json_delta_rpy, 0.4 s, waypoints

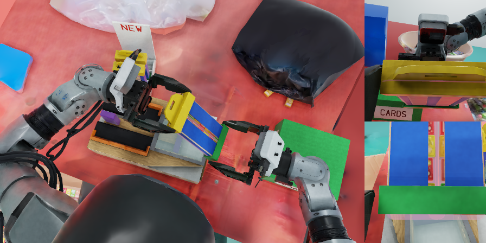R 242 -21 200, -12 98 -13, 99 11 -12, 81. L 243 75 278, 12 -98 13, -99 -10 13, 74. Camera 115 -1 788, 22 11 -97, 46 -89 0

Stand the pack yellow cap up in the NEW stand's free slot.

{"right": {"position": {"x": -2.5, "y": -69.4, "z": 2.2}, "rotation": {"roll": -3.7, "pitch": -3.6, "yaw": -14.4}, "grip": 1.00}, "left": {"position": {"x": 2.5, "y": 7.8, "z": -2.0}, "rotation": {"roll": 0.6, "pitch": 0.8, "yaw": 1.8}, "grip": 0.78}}
